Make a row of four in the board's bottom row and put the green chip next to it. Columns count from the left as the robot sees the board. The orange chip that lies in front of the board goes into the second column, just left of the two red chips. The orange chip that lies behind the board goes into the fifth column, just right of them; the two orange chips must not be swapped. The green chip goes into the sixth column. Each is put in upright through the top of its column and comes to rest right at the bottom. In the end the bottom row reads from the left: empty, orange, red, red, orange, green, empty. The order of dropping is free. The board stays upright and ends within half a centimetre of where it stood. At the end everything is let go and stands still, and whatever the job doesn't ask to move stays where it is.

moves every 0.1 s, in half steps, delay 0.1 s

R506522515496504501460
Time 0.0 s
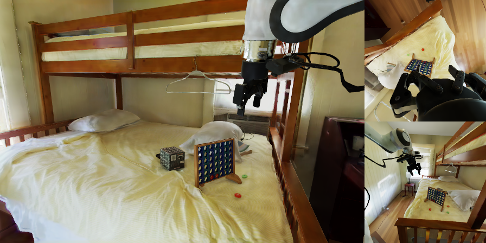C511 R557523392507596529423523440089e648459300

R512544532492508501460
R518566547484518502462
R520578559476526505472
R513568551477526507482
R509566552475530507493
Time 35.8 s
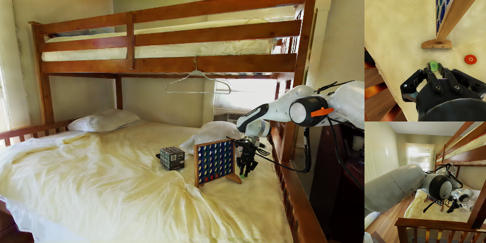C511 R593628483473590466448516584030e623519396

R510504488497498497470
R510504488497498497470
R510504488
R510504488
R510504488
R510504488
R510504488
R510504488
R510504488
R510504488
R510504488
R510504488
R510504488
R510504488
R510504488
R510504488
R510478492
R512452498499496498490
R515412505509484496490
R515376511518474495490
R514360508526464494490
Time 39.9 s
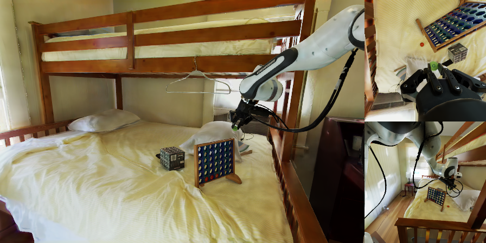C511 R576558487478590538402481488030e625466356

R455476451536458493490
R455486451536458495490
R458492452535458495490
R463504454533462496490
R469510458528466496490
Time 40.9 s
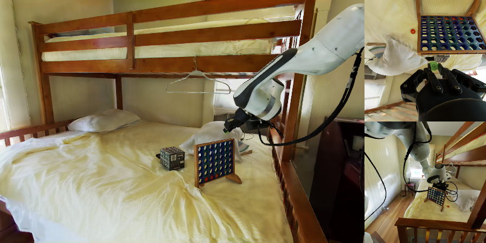C511 R562560476462574556415498447030e626463350

R490512497
R489514498
R489514498
R489510500
R490504502
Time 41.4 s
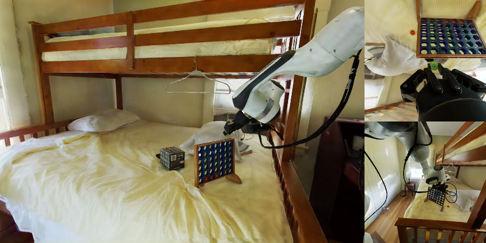C511 R562563474462574556416499446030e626464351

R491498504
R491496504
R491494504
R491494504
R491494504
R493494503
R493494503
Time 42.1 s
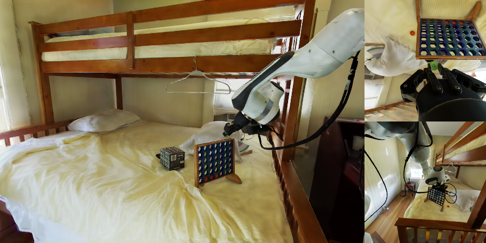C511 R561564474462574556416499445030e626464352

R493494505
R495494504
R496494506
R496494506
R496494506
R495494504
R495494504
R495494504
R496494506
R496494506
R495496504
R497498503
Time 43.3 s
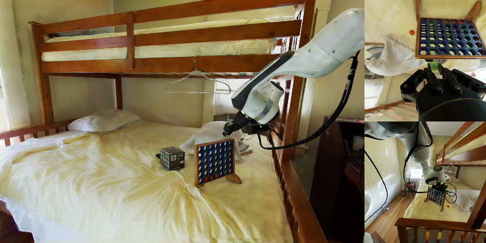C511 R561564474462573556416499445030e626464352

R497498503
R497498503
R497498503
R497498503
R497498503
R496500501
R496502500502498499490
R497508499
R500512500
R500514500
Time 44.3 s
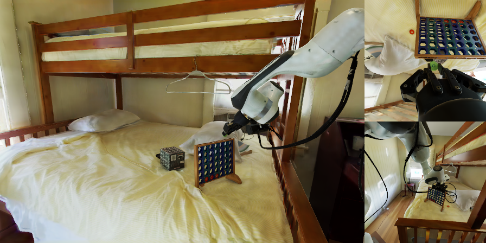C511 R561564474461573557417499444030e626464352

R503514501
R501512502
R501510502
R500506500
R498504501
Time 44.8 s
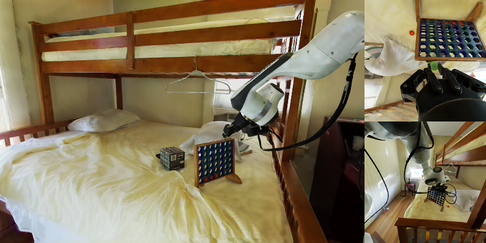C511 R561566474461573557417499444030e626465354

hold
hold
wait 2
R500506500
R500512500
R500510500
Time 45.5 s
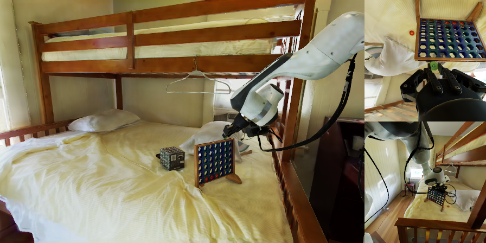C511 R561566474462573557417500444030e627465354

R503508501
R503504501
hold
hold
hold
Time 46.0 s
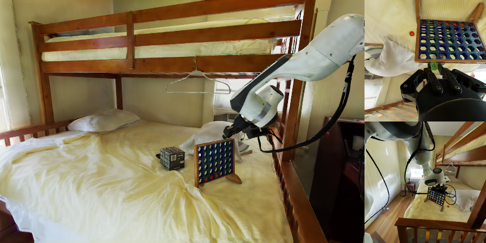C511 R561568474462573557417500444030e627466355

hold
R500500500500500500517
R500500500500500500517
R500500500500500500517
R500500500500500500509
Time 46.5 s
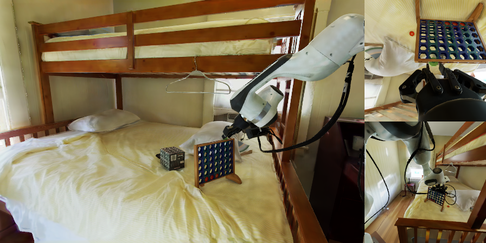C511 R561568474462573557417500444043e627466355

hold
hold
hold
hold
hold
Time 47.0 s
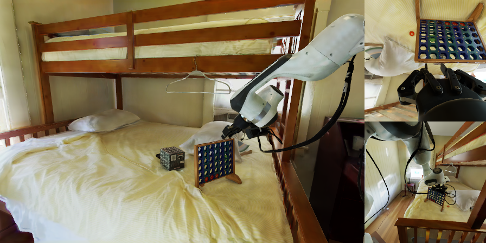C511 R561568474462573557417500444047e627466355

hold
hold
hold
hold
hold
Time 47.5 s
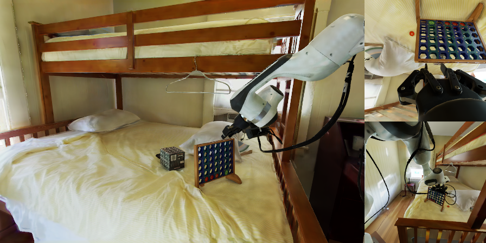C511 R561568474462573557417500444047e627466355

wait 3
R504478509496504501500
R510456520491508505500
R515450527480520510500
R518448525469528514500
R525460520462534517500
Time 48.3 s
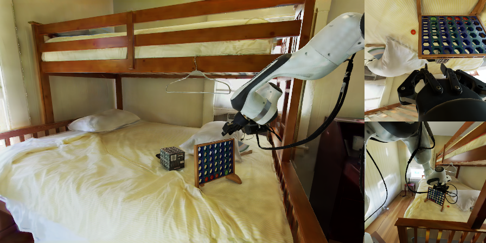C511 R562564479463574556414496449047e625466355

R528474517460538518500
R531490518457538517500
R531500520457540517500
R529510525454540515500
R529520530454540515500
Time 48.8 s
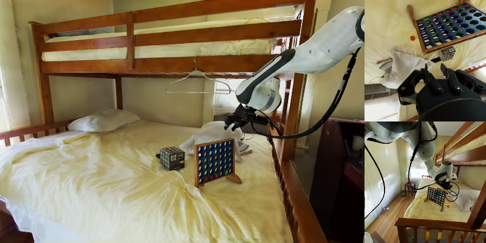C511 R568560485465582546407474475047e624466355

R526532535456540515500
R527538537456540515500
R525546537456540513500
R525550537454542515500
R523554538454542515500
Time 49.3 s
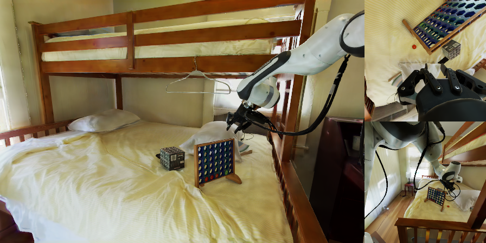C511 R573565490465587534407462502047e624470361

R523558538454542515500
R520562535454542515500
R519566533455542517500
R516570530455542517500
R515572527454542515500
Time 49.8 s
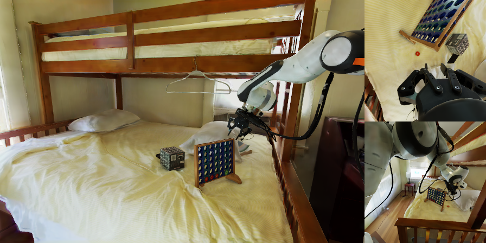C511 R577576497462590521416457533047e623479372

R512576525454542515500
R509578522454542515500
R505580519454542515500
R505582518453542516500
R502582516453542516500
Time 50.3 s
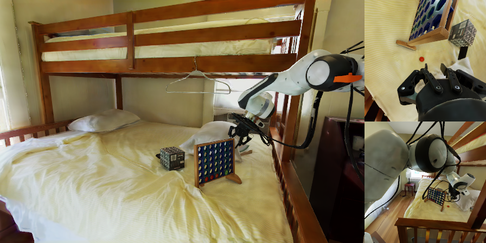C511 R579591501455589509433460562047e623491383

R499582515453542516500
R496582512453542516500
R493580509453542516500
R488576507458538514500
R486568503463530510500
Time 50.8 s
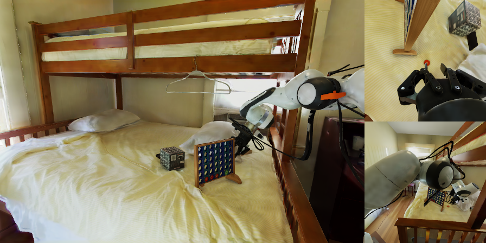C511 R579607503446584500455471584047e625506392

R485558501469524508500
R487546499472520506500
R490528497478514504500
R492520495482510503500
R492516495485508501500
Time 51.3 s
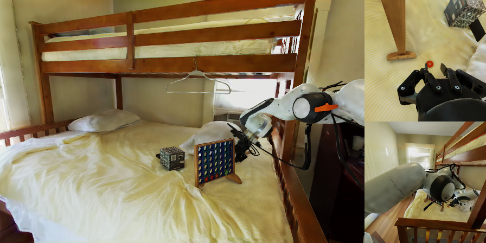C511 R577618505441581497467479592047e626517396

R493514492487506499500
R492516490487504499500
R494516490487504499500
R494518490487504499500
R493516488487504499500
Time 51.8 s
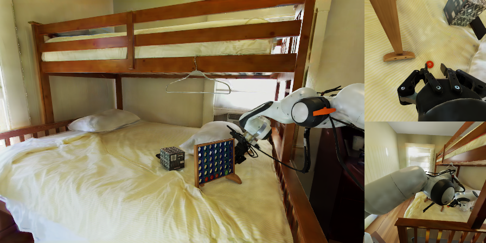C511 R576621505441580497469480593047e626521397

R496510489489504498500
R498504488489504498500
R498500488489504498500
R498498488489504498500
R499498487489504498500
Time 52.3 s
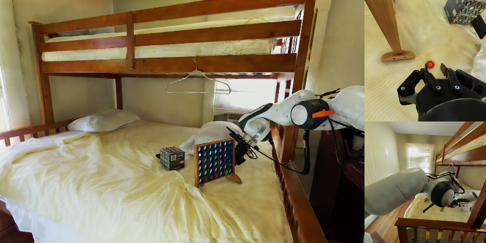C511 R576623505440580497469481593047e626523398

R499498487489504498500
R499500487489504498500
R499500487489504498500
R499500487489502498500
R499498487489502498500
R499498487489502498500
R501498485489502498500
R501500485489502498500
R501500485489502498500
R501500485489502498500
R501498485489502498500
R501498485489502498500
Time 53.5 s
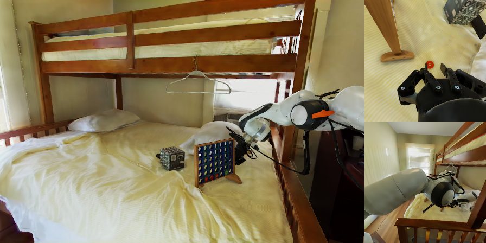C511 R575623506440580497469481593047e626523398

R501498487490502497500
R502500489490502497500
R502500489492502497500
R502500489492502497500
R503500490492502497500
R503500490492502497500
R503500490492502497500
R503500490492502497500
R500506489492502497500
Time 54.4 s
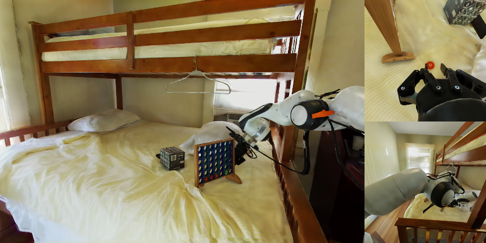C511 R575623505440580496470482594047e626524398

R496510491494500496500
R495516491
R493514494
R492516495
R490518497
